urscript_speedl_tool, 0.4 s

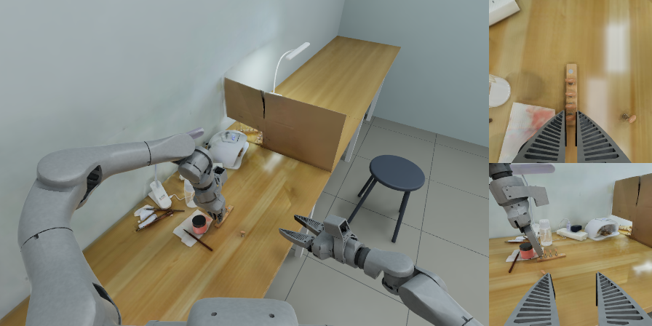R 164 762 593, -65 34 68, 72 0 69, 69. L -82 835 680, 12 97 23, 89 0 -45, 15. Camera 878, 1 64 76, 100 -2 0

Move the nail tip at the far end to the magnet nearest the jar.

speedl(in_tool([0.000, 0.000, 0.000, 0.00, 0.00, 0.00]), a=5) # right
rq_move(106) # right
speedl(in_tool([0.002, 0.004, 0.002, 0.00, 0.00, 0.00]), a=5) # left
rq_move(231) # left
